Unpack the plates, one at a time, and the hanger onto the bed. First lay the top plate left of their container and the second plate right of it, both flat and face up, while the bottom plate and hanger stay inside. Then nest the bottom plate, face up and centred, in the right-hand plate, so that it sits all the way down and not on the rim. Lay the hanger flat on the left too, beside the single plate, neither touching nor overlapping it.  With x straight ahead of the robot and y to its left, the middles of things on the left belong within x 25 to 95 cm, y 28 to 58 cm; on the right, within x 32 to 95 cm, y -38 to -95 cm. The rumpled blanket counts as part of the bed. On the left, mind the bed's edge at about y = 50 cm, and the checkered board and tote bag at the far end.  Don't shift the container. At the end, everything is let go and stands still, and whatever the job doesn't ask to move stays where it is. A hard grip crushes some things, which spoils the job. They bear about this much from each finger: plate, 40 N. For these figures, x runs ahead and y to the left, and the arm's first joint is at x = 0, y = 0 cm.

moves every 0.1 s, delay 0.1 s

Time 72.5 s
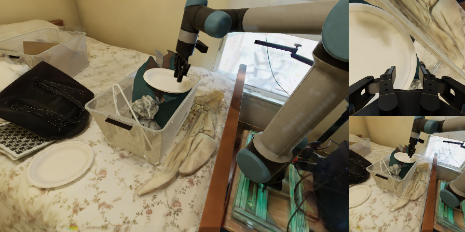C541 R510595423486599494529499404040

R497519491
R497521492
R497521493
R497523494
R496524496
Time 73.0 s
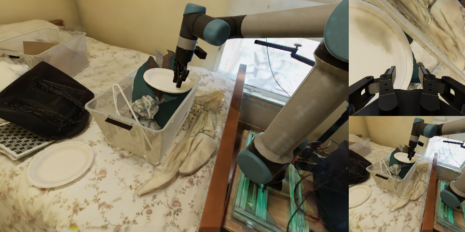C541 R510601421486599494529499404040

R497520497
R497518498
R497516498
R497513499
R497510499
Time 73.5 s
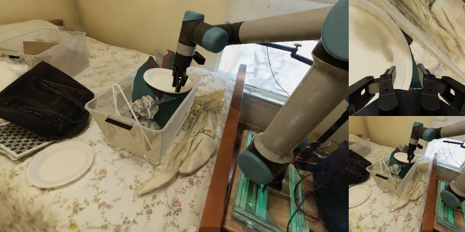C541 R509606420486599495529499404040

R498507499500500499460
R498505499500500499460
R499503499500500499460
R499503500
R499502500500500500470
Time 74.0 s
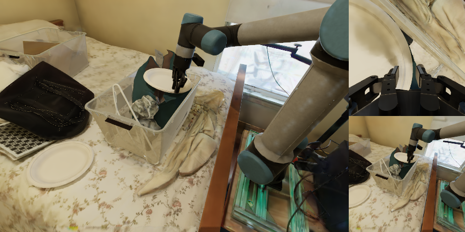C541 R509608420487599495529499404024

R499501500500500500482
R500500500500500500482
R500499500500500500482
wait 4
R501493499
R502487499501500501490
R502486499
R503483497504501502490
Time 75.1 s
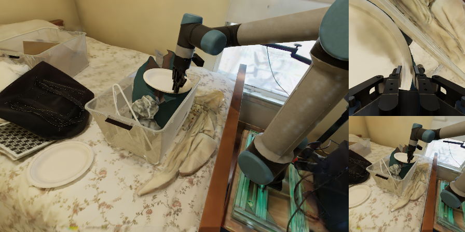C541 R509608419487599494529498404018

R504481495506501502490
R505481494507501502490
R506483490508501503490
R507485486508501503490
R507487484508501503490
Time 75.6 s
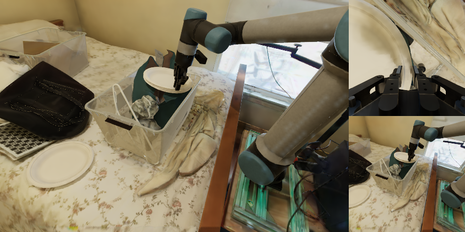C541 R510603417485599500528504404017

R506491483508501503490
R506495482508501502490
R505497485506501502490
R503500489506501502490
R502502493505501502490
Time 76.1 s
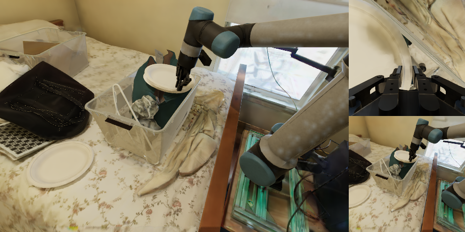C541 R512601412483598507527512404017

R501502496504501501517
R500502498503501501517
R500501499502500501517
R500500499501500501517
R500499499501500500515
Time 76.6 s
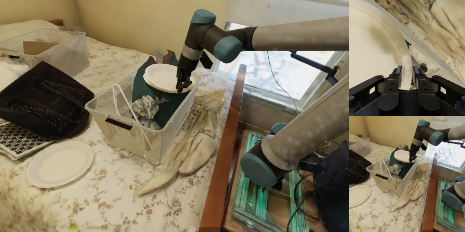C541 R513601411482598511526515405026

hold
hold
hold
hold
hold
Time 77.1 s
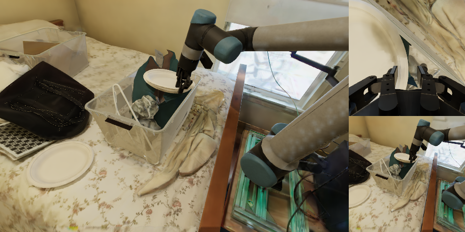C541 R513601411482598511526516405034

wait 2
R499501502507501503500
R499502503515502505500
R499503503522504507500
R499504502527504509500
R499505502530505509500
R498506502531505510500
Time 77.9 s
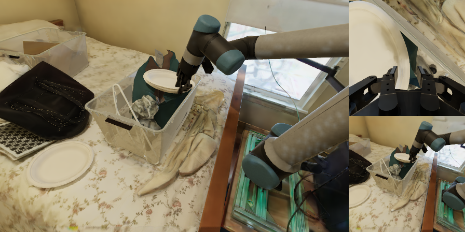C541 R512602412478594527523532408034

R498506503531505510500
R498506504529505509500
R499506504524504508500
R499506504521504507500
R499505504519503506500
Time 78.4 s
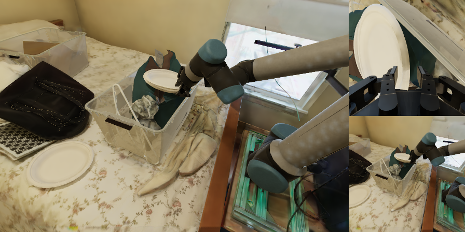C541 R511603413471578556514561422034

R499505504517503505500
R498505505516502504500
R499504504512502503500
R499504502508501502500
R500503501504501501500
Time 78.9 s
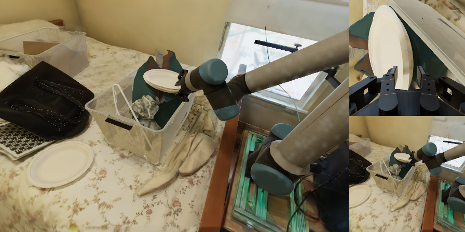C541 R511604414469565569508574434034

R500503500502500500466
R500503500500500500466
R500503500500500499466
R500502500
R500502500500500499476
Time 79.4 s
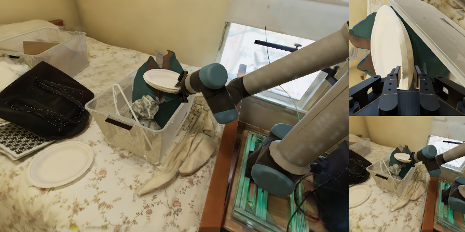C541 R511604414469563571507576436018

R500501500500500500489
R500500500500500500490
R500500500500500500490
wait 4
R500494500
R500488500
R500488500
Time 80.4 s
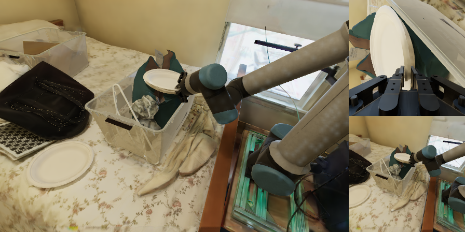C541 R511605414470563571508576436010

R499489500
R499491501
R499493501
R499494501
R499495501
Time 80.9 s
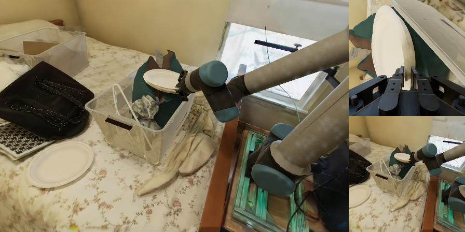C541 R511603414470564571508576435010

R499495501
R499496501
R499498501
hold
hold
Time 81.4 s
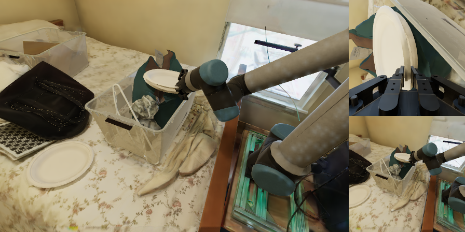C541 R511602414469563571508576436010

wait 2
R500494499
R499477497
R499454493
R502432488
R505422484
R508429484
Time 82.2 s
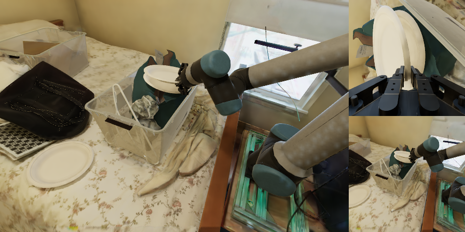C541 R510593413469563571507576436010

R507449487
R506468491
R504483494
R502492497
R501496498
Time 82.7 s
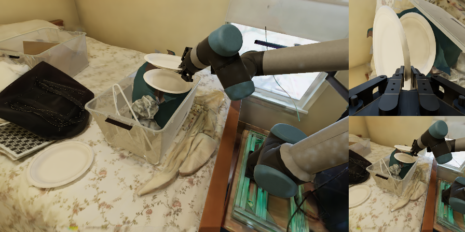C541 R512578410469563571507576436010

R501498499
hold
hold
hold
hold
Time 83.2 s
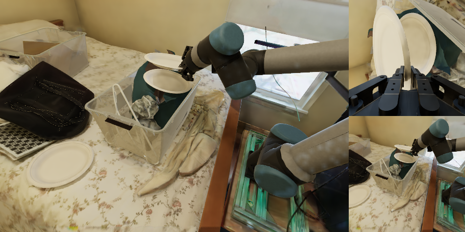C541 R512577410469563571507576436010

hold
R496498506
R486492525499498500490
R473482555498495499490
R461472594498493499490
R457463635499490499490
R466469617500491499490
R475466645502490500490
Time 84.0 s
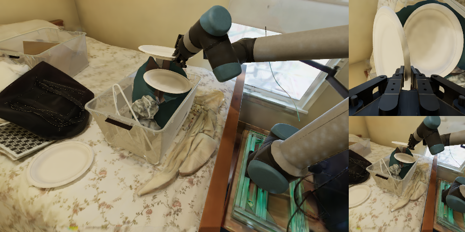C541 R504571429466564569512575435010

R486476610502492500490
R496471639504491500490
R501479608503493500490
R515475637506491500490
R515482606505493500490
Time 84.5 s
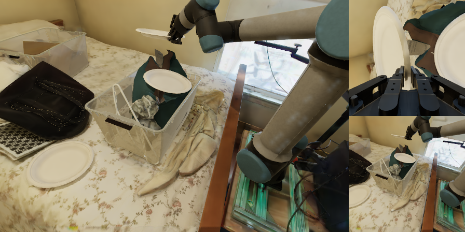C541 R499562466460563567518577438010

R530480628507492500490
R527485597506494500490
R539484610507493500490
R545485607508494500490
R543488593507495500490
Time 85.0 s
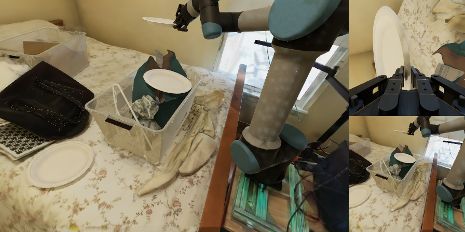C541 R506556499455558567522580445010

R534493568505496500490
R523497543503498500490
R514500524
R508502513
R504502507
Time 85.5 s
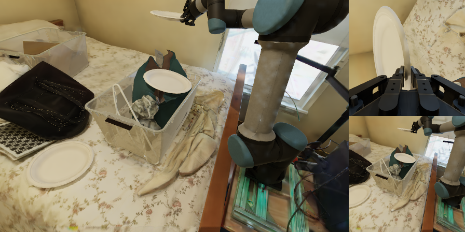C541 R515553518452555568524583450010

R503503504
R502503503
R501502502
hold
hold
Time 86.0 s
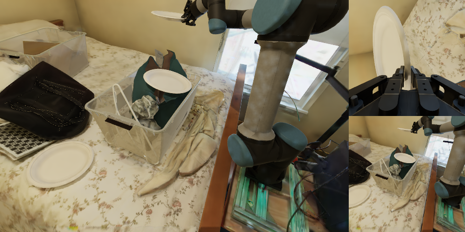C541 R516553519452555568524583450010

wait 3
R498504502500499499490
R492516511500495498490
R483536524500490495490
R472561539500484492490
R462588552500478490490
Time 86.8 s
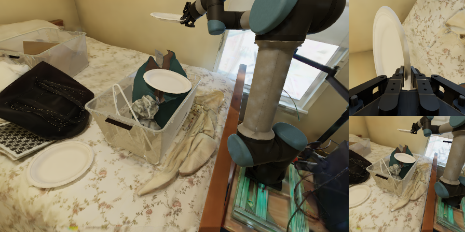C541 R514557522451556567527583451010

R454614561500473489490
R462595548500478492490
R459612548501475492490
R457629545502472492490
R465606534502477494490
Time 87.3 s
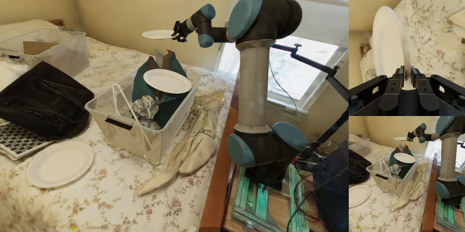C541 R503586538442562554546579459010

R462625532502474494490
R462638527503472495490
R470612519502478497490
R470623514503476498490
R472626507503477499490
